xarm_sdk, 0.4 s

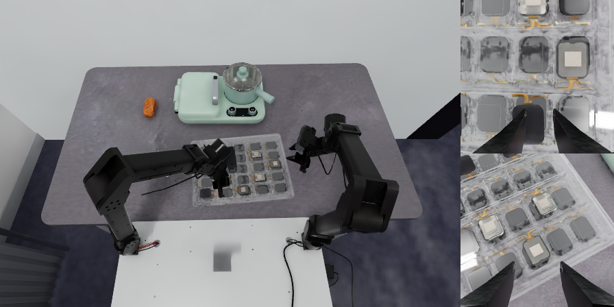R 281 -252 125, 24 56 -79, 92 -39 0, 41. L 219 -20 54, 10 -40 -91, -99 -11 -6, 24. Camera -145 -11 916, 48 -3 -88, -3 -100 2
right.set_servo_cartesian([281.1, -252.1, 124.8, -179.9, -37.5, 66.9])
right.set_gripper_position(394)
left.set_servo_cartesian([219.0, -20.4, 54.0, -176.1, -23.8, -85.5])
left.set_gripper_position(237)

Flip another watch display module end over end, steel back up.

right.set_servo_cartesian([281.1, -252.0, 124.9, -179.9, -37.5, 67.0])
right.set_gripper_position(390)
left.set_servo_cartesian([222.8, 4.4, 51.8, -178.2, -24.1, -84.9])
left.set_gripper_position(233)
